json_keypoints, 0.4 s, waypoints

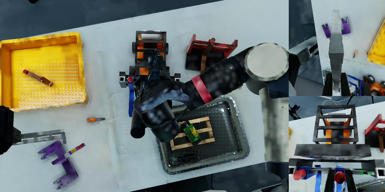R 380 -46 221, 59 -12 -80, -22 -97 -1, 16. L 267 365 325, -28 -18 -94, 96 4 -29, 10. Camera 172 24 992, 20 -4 -98, -19 -98 0
{"right": {"points": [309.5, -31.5, 316.4, 384.1, -28.7, 220.8, 376.2, -63.5, 220.3]}, "left": {"points": [300.3, 385.7, 438.6, 281.3, 365.2, 320.9, 252.7, 363.9, 329.6]}}

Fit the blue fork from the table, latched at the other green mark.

{"right": {"points": [306.4, -50.8, 316.4, 378.5, -56.0, 220.1, 374.0, -75.5, 219.9]}, "left": {"points": [300.2, 385.5, 438.4, 276.7, 364.9, 322.1, 257.5, 364.1, 327.9]}}
